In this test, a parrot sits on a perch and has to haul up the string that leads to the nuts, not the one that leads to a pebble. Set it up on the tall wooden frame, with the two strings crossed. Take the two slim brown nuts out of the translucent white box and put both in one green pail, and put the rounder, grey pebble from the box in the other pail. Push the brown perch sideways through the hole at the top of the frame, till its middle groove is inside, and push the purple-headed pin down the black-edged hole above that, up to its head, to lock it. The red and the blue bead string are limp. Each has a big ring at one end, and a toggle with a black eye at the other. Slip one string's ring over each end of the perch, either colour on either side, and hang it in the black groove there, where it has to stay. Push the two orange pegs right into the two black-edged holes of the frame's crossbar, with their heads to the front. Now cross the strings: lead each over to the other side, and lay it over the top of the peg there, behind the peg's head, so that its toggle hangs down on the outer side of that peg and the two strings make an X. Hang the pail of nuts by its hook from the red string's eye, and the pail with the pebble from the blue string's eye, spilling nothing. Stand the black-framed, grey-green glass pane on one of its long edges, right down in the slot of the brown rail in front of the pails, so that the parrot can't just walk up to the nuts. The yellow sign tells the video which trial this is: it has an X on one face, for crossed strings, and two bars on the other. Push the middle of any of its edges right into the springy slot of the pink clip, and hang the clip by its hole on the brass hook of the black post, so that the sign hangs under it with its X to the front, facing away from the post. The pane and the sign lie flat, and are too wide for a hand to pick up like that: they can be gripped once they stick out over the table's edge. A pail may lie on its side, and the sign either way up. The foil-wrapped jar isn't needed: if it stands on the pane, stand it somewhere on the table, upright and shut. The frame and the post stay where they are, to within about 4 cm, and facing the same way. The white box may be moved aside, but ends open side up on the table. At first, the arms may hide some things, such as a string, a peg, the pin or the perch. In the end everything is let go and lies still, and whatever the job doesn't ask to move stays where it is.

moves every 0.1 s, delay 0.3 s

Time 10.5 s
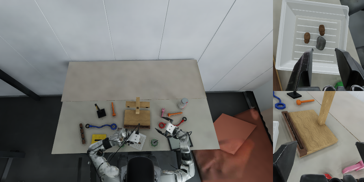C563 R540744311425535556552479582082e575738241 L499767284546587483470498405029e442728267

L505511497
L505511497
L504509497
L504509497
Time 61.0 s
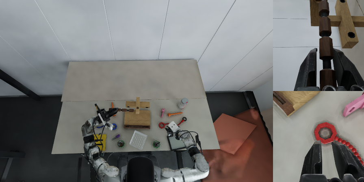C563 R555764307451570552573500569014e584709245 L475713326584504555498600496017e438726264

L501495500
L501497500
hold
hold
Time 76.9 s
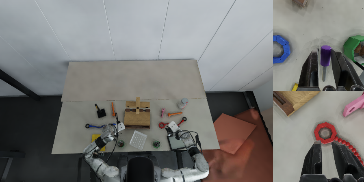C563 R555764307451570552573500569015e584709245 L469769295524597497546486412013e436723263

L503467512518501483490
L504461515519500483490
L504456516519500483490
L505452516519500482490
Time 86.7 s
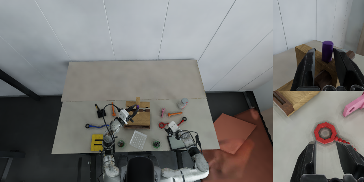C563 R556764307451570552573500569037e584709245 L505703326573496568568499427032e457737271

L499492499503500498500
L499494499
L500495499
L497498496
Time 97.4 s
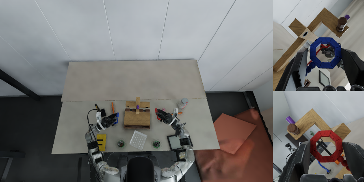C563 R533725324420471552520569569043e574729257 L473726319585472544515432428043e442739257

R495482495501501508490e491514497 L508483503499501492490
R495486496501500506490e488515499 L508486502500501494490
R496489496502499504490 L507488501500501495490
R497491496501500502490 L508490500500501496490
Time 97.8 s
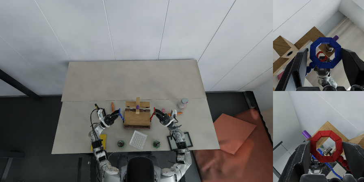C563 R530716323428457555509572569043e571735254 L477716322577457547503428430043e447742260

R496493495501500503490 L508490500500502496490
R495492494501499504490 L508489500501502496490
R496491495501499504490e488511500 L507490500501502496490
R497493496501499503490e489510500 L505493499501502497490
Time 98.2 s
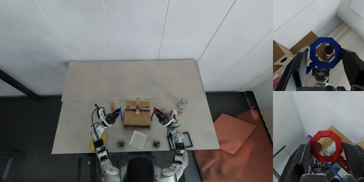C563 R529713322431454556507573568043e568739254 L478713324574454549500427431043e450743261

R497496496 L504495499
R499498497 L504496498
R497498497 L503497498
R497498497 L503497498
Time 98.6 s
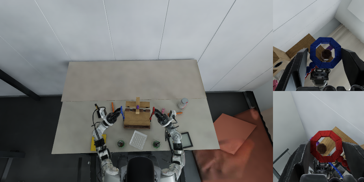C563 R528712322433451556504573568043e565741254 L479711324573451548497427431043e451743261

R497498497 L503497498
R498498498 L503498499
L503499499
hold
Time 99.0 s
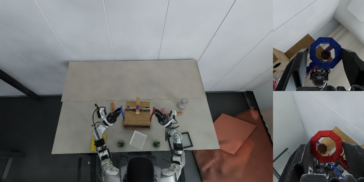C563 R528711321433451555504572569043e565741254 L479711324572451548496428431043e451743262

hold
hold
hold
R496499499500498500490 L504499499
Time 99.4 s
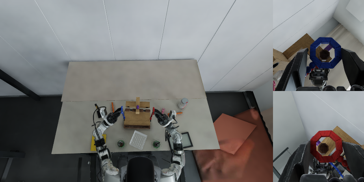C563 R528711321433451555504572569043e565741254 L480710324573450547495428431043e452743262

R492498499499497499490 L508498499
R487498499499496499490 L512498499
R484499499499496499490 L513499500
R482500500e484507505 L515500500
R482500500e482509505 L516501500
R482501501 L516501500
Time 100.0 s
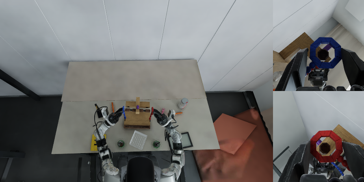C563 R525710321431451554502573569043e564741255 L483709323573450546495428430043e453744262

R486500501 L515502500
R488500500 L511503500
R489500500 L510504500
R489500500 L509504501
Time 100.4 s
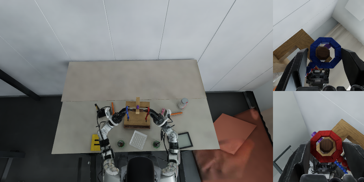C563 R519710321430451552500573568043e560744256 L489708323573449546494429430043e457745262

R488500500 L510504501
R489500500 L509504501
R491504500 L507507501
R493506500 L505510501
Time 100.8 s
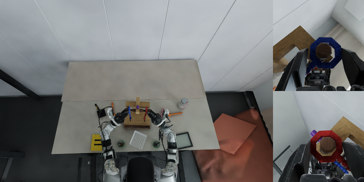C563 R516710321430452553501573568043e558745257 L492708323572449546494429430043e459746262

R495505499 L503509501
R496505500 L502507501
R497504500e495503499 L501505501
R497503500 L501505501
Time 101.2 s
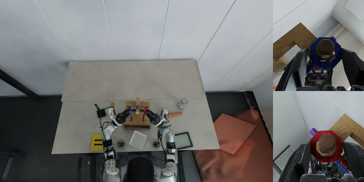C563 R514711321430451552501573569043e556745257 L494709323573449546495429430043e460747261

R499502500 L501505501
R500502500 L501505501
R498502500 L501504501
R498501500 L500502501
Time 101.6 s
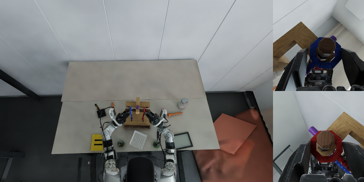C563 R514711321430451552501573569043e555746257 L494710323573449546495429430043e460747261

R498501500
hold
hold
hold
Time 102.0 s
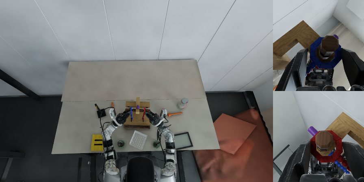C563 R514712321430452552501573569043e555746257 L494711323573450547495428430043e460747261

hold
hold
R500500500500500500514 L500500500501500500514
R500500500500500500514 L500500500501500500513
R500500500500500500511 L500500500500500500510
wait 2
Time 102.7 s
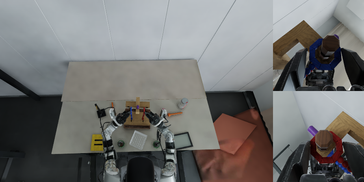C563 R514712321430452552501573569050e555746257 L494711323573450547495428430050e460747261

hold
hold
R503502497 L497501497
R507505495 L493504495
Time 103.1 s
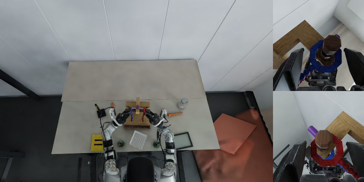C563 R514712321430452552501573569056e555746257 L494711323573450547496428431055e460747261

R513509490 L487508490
R519510488 L483510488
R525512485500501500500 L479514485501500501500
R528514484500502500500 L475516483
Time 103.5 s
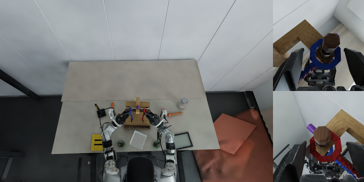C563 R514714320429453553502573568056e556746255 L493712322573450547496428431055e459748260

R525514491495506496500 L480519490498495507500
R521512499491510492500 L486519498496490513500
R519511505488513489500 L491519503495487517500
R519513507487514489500 L490520505494486518500
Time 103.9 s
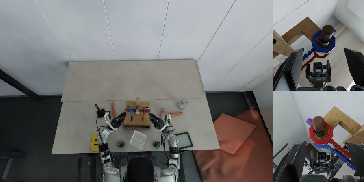C563 R522720316429455555504575566056e560747249 L485718317573451548497428431055e455749254

R519513508487514489500 L489521506494486518500
R519514508487514489500 L489521507494486518500
R520514508486514488500e500501496 L488521507493486518500
R520515507486514488500e498502497 L488521507493485518500
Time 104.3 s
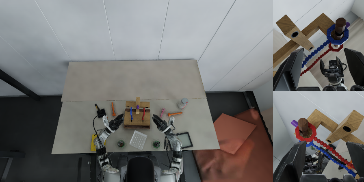C563 R528725317434473570523582553056e563748244 L482725318574468560519425437055e452750250

R520515507486514488500 L487522506493485518500
R520515507487514488500 L487522506494486518500
R520516507486514488500 L487522506494486518500
R520515507486514488500 L488522506493486518500
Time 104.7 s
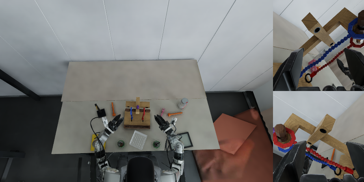C563 R533730320444496582542584533056e564748243 L479732320568489572543427448055e451751246

R521515507486514488500 L487522505493486519500
R520515506487514488500e496500508 L487523505493486518500
R519517506486514488500e494501510 L487524505493486518500
R520517506486514487500 L487524505493486518500
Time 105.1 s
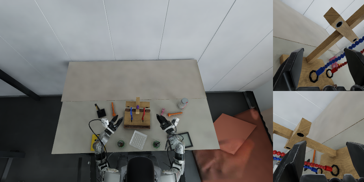C563 R539736322458518589558581511056e564747244 L476739322556507582565435461055e451751244

R523518506486515486500 L487523505493486518500
R522520506485515487500 L487523504493486518500
R521521506485515487500 L486523504493486518500
R521520506485515487500 L486522504493486518500
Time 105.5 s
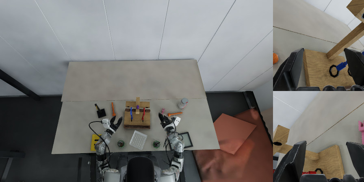C563 R545740324476537590569572489056e563746248 L472747324540524588582448477055e452752243

R521520505485515487500 L486522504493486518500
R521520505485515487500e491496516 L487521504494486518500
R521520504484515487500e490496516 L486521504494486518500
R522521504484515487500 L485521504494486518500
